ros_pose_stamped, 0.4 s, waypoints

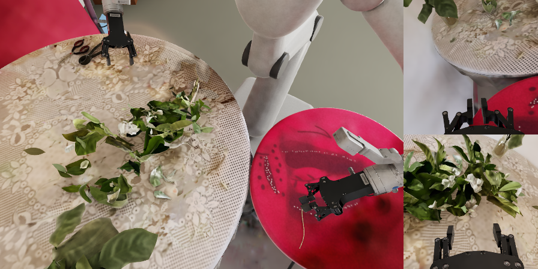R 418 -284 204, 62 57 -55, 79 -47 40, 61. L 481 363 169, 65 -57 -50, -76 -52 -40, 13. Camera 739 307 801, -37 -34 -87, -59 80 -6
right_pose: {position: {x: 0.4182, y: -0.2838, z: 0.2036}, orientation: {x: -0.714, y: -0.513, z: -0.472, w: 0.058}}
right_gripper: {position: 0.0611}
left_pose: {position: {x: 0.4814, y: 0.3634, z: 0.1689}, orientation: {x: 0.716, y: -0.489, z: 0.496, w: 0.057}}
left_gripper: {position: 0.0129}

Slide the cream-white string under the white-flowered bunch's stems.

right_pose: {position: {x: 0.3922, y: -0.2627, z: 0.1803}, orientation: {x: -0.617, y: -0.694, z: -0.369, w: 0.037}}
right_gripper: {position: 0.0601}
left_pose: {position: {x: 0.4930, y: 0.3789, z: 0.1421}, orientation: {x: 0.632, y: -0.656, z: 0.411, w: 0.046}}
left_gripper: {position: 0.0122}
